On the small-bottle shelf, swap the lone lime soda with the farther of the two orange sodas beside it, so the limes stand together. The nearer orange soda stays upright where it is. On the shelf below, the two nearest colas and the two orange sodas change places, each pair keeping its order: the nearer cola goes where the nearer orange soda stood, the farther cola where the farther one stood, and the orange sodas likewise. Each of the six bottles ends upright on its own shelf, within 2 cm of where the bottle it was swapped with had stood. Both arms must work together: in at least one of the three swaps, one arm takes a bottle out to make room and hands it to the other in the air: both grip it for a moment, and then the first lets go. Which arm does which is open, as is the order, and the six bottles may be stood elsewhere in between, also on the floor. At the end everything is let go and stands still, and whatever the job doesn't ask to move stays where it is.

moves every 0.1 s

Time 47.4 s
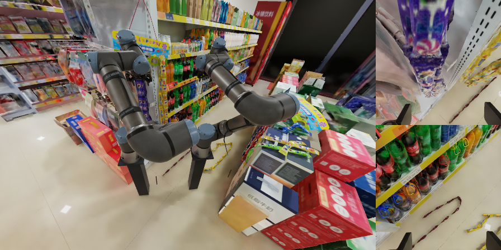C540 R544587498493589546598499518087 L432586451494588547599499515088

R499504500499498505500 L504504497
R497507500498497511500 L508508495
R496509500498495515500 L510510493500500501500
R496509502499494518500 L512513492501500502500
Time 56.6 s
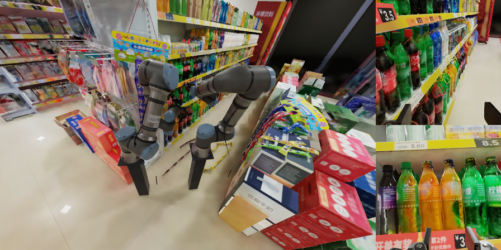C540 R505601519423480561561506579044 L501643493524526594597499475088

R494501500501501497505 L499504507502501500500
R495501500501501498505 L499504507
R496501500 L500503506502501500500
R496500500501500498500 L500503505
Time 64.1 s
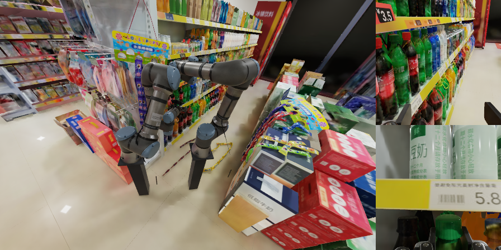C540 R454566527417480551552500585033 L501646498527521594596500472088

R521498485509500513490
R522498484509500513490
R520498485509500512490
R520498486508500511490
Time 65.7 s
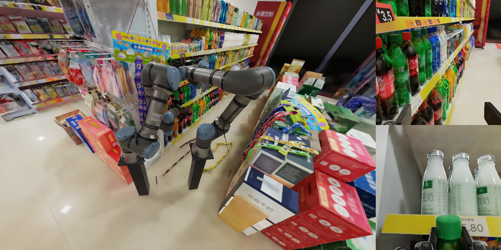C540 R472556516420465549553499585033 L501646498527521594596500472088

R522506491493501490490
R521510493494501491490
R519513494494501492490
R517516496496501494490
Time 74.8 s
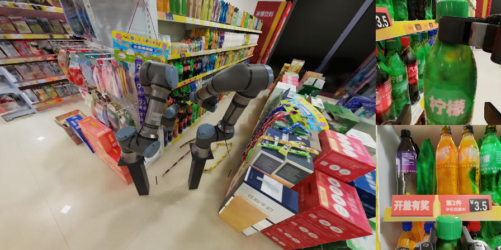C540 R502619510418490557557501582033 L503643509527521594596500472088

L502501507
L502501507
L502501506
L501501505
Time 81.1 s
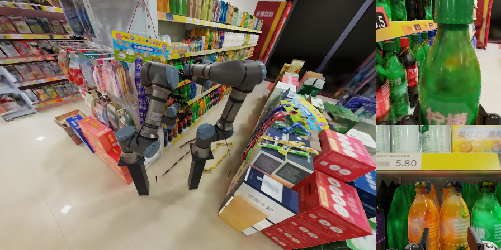C540 R486579537418491557557501582050 L504643513526521594596500473062

R486487517
R486487517
R486487517
R487488516
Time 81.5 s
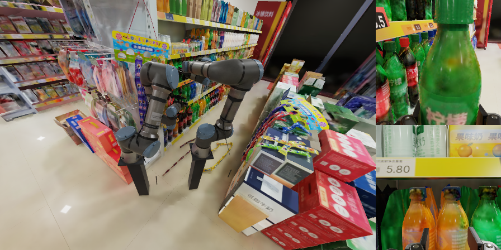C540 R483576541419492558558501582050 L504643513526521594596500473062

R490490513
R490491512500500499500
R491491511
R491491511
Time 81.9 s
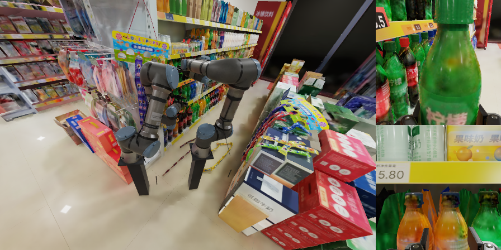C540 R481574544419492558558501582050 L504643513526521594596500473062

R492492511
R492492510
R493493509
R493493508
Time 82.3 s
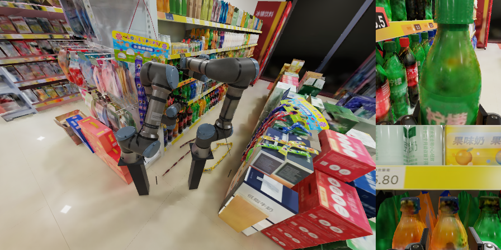C540 R479572547419492558558501582050 L504643513526521594596500473062

R494494507
R495495506
R495495506
R496496505
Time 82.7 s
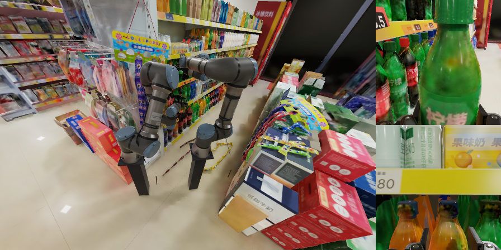C540 R477571548419492558558501582050 L504643513526521594596500473062

R496496505
R496496505
R496496505
R496496504
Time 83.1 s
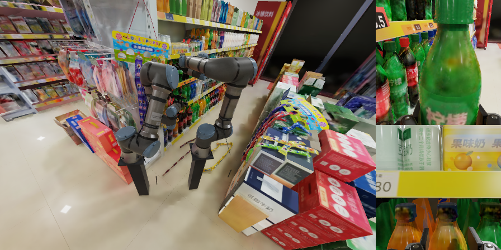C540 R477570549419492558558501582050 L504643513526521594596500473062

R497496504
R498497503
R498497503
R498498502
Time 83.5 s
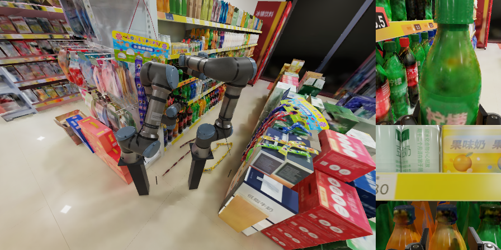C540 R476570550419492558558501582050 L504643513526521594596500473062

R497498503
R497498503
R497497503
R497497503
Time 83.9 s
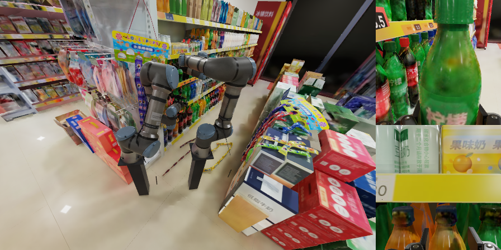C540 R476569551419492558558501582050 L504643513526521594596500473062

R497497503
R497497503
R498497503
R498498502
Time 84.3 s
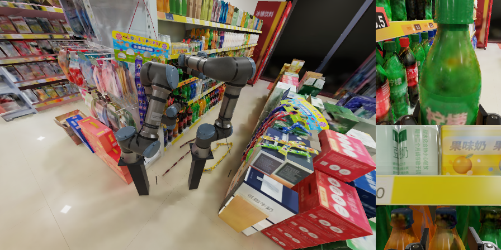C540 R475569551419492558558501582050 L504643513526521594596500473062

R499498502
hold
hold
hold
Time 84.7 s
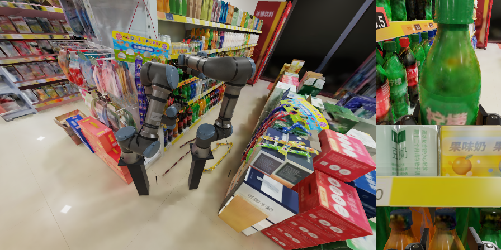C540 R475569552419492558558501582050 L504643513526521594596500473062

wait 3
R497500501
R494500503
R492500504
R491500505
R491500505
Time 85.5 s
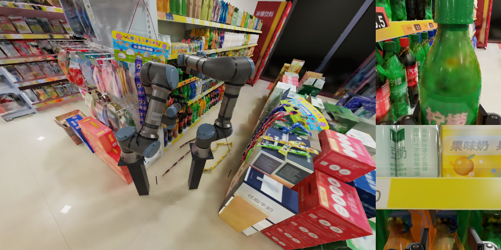C540 R473568553419492558558501582050 L504643513526521594596500473062

R491500505
R492500505
R493500505
R495500504
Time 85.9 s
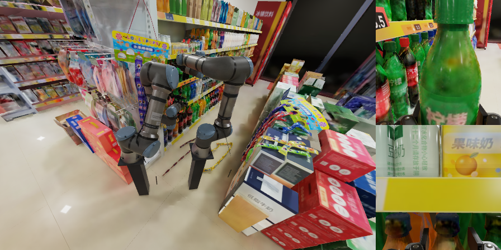C540 R471568554419492558558501582050 L504643513526521594596500473062

R495500503
R495500503
R495500502
R496500502
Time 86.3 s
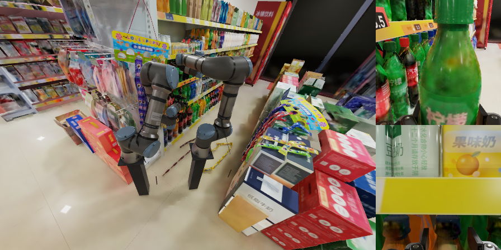C540 R470568555419492558558501582050 L504643513526521594596500473062

R496500502
R496500502
R497500502
R497500502
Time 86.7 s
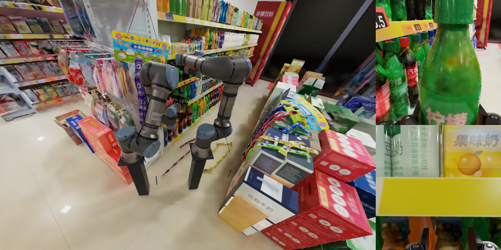C540 R469568555419492558558501582050 L504643513526521594596500473062

R497500502
R497500502
R498500501500500499460
R499500501500500499460
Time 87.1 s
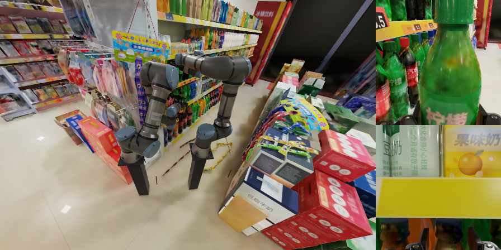C540 R468568556419493558558501582050 L504643513526521594596500473062

R500500500500500499460
hold
R500500500500500500460
R500500500500500500466
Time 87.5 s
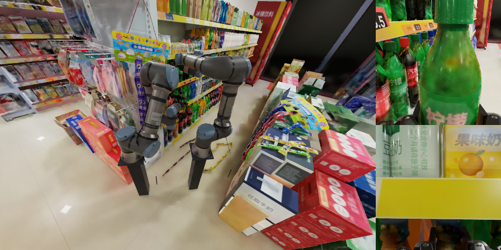C540 R468568556419493558558500582033 L504643513526521594596500473062

R500500500500500500467
R500500500500500500467
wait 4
R501498500500500501490
R501495499501500502490
R501495499
R501495499
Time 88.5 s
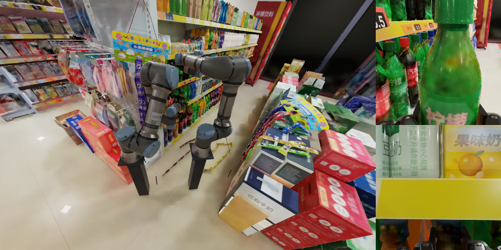C540 R468568556419492558558501582033 L504643513526521594596500473062

R501496499
R501496499
R501497499
hold
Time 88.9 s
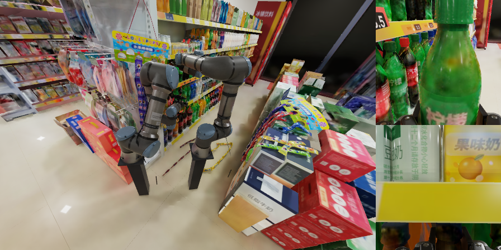C540 R468567556419491557558501582033 L504643513526521594596500473062

hold
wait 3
R504501498501500502490
R507501495503500505490
R512500492506500508490
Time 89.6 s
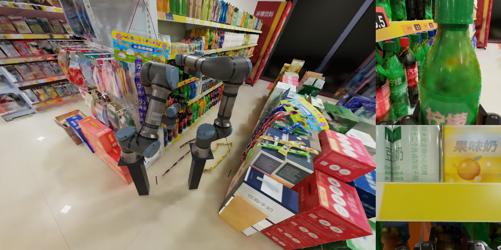C540 R469567555419489558558501582033 L504643513526521594596500473062

R515499489508500511490
R518498487509500512490
R519498486509500513490
R519498485509500513490
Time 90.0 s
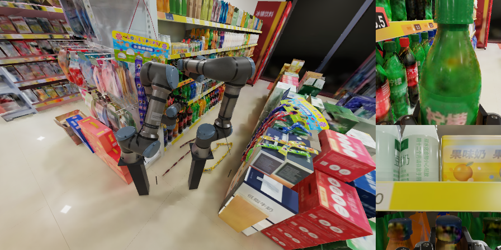C540 R473567552421478557558501581033 L504643513526521594596500473062

R520498484509500513490
R520498484509500512490
R519498486508500511490
R518498487508500511490
